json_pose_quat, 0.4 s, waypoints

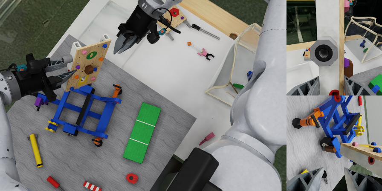R 388 -236 286, 19 78 -59, 22 56 80, 23. L 447 -102 352, -38 -80 -45, -92 38 10, 25. Camera 124 22 1240, 13 -19 -97, -83 -56 0
{"right": {"position": [0.388, -0.236, 0.286], "rotation": [0.034, 0.141, 0.881, 0.450], "gripper": 0.023}, "left": {"position": [0.447, -0.102, 0.352], "rotation": [0.458, 0.496, -0.693, 0.252], "gripper": 0.025}}

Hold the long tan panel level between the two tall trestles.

{"right": {"position": [0.394, -0.221, 0.296], "rotation": [0.055, 0.134, 0.895, 0.422], "gripper": 0.022}, "left": {"position": [0.461, -0.076, 0.338], "rotation": [0.551, 0.654, -0.480, 0.197], "gripper": 0.000}}
